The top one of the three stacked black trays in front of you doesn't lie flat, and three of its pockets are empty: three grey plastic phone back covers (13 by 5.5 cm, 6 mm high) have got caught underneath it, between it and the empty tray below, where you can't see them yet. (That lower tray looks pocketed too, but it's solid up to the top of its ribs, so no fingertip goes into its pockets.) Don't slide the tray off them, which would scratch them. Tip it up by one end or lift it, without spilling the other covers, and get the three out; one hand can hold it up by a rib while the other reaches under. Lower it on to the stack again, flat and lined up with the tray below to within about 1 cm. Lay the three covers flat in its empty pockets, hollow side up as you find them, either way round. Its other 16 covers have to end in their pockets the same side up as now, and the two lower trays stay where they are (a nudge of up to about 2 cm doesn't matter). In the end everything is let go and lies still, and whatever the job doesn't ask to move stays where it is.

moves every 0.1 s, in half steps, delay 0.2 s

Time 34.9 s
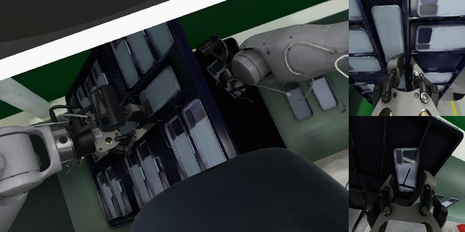C578 R538741328486598515573500568060e585613298 L489657281588534534537499407010e396648190

R500500500500500500487
R500500500500500500487
R500500500500500500487
R500472500
R500444500
R500454504
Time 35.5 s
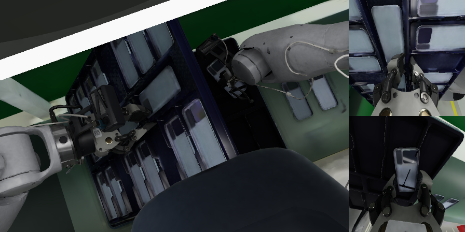C578 R538740328486598515573500568052e586612298 L489657281588534534537499407010e396648190

R500482504
hold
hold
hold
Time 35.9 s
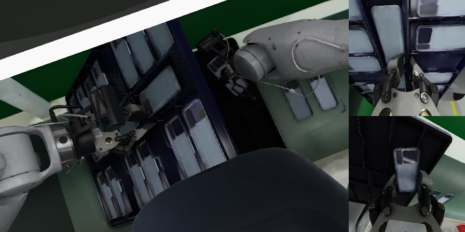C578 R537734328485598515573500568052e588608296 L489657281588534534537499407010e396648190

R530496494500506500490
R556494487500512500490
R572494484500514500490 L508506503499500502491
R570492483500514500490 L515510506498500506491
R572490484500514500490 L519512507498500506491
R570490483500514500490 L528518510498500510491
